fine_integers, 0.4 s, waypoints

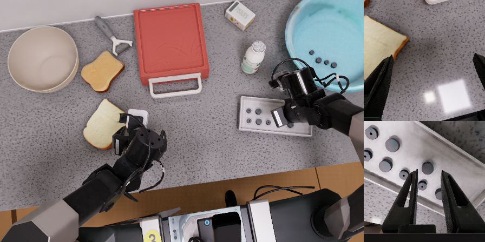R 298 -250 72, 25 7 -97, 27 -96 0, 24. L 280 126 144, 62 -16 -77, -25 -97 0, 94. Camera 109 54 987, 22 -3 -98, -15 -99 0
29831,-24971,7222,-30488,-4189,-3978,2448,28027,12599,14385,28483,-3663,10387,9422

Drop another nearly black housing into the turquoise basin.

29740,-24783,3815,-30518,-4215,-3856,2573,28025,12598,14369,28484,-3669,10388,9500
